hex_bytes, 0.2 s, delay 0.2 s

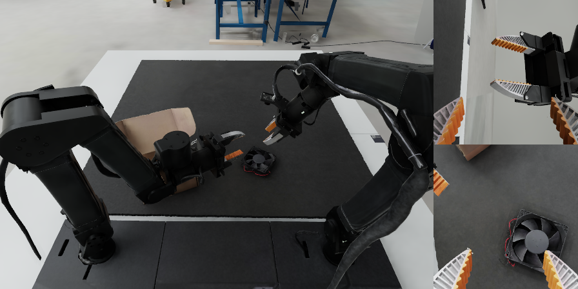R 142 446 482, -53 84 9, 25 5 97, 55. L 53 437 432, 85 3 52, 2 -100 2, 61. Camera 626, -1 71 70, 100 1 0

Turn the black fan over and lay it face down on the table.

75D8278FF6AF827A1F64D80080080080080080054E
